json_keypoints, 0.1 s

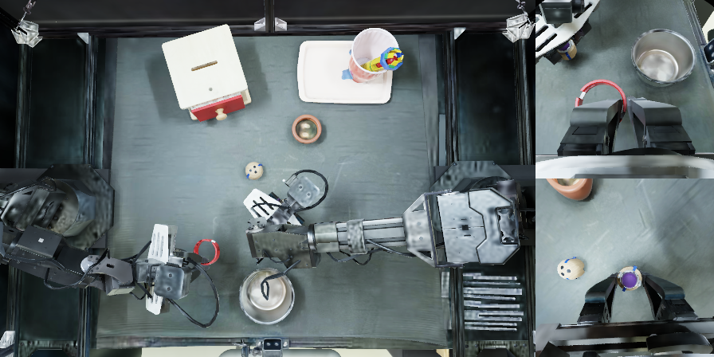R -4 -35 29, 27 -26 -93, -68 -73 0, 39. L -111 129 146, -7 -71 -70, -100 9 1, 3. Camera 3 -6 849, 8 1 -100, 0 -100 -1
{"right": {"points": [-36.4, -4.1, 140.5, 16.6, -13.2, 29.2, -23.7, -56.7, 29.4]}, "left": {"points": [-102.2, 214.4, 229.8, -122.2, 130.3, 145.8, -99.3, 128.2, 145.6]}}

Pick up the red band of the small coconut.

{"right": {"points": [-35.9, -2.3, 135.8, 3.9, -24.3, 24.3, -9.7, -38.9, 24.1]}, "left": {"points": [-102.2, 214.2, 229.9, -120.8, 130.0, 145.8, -100.9, 128.1, 145.6]}}
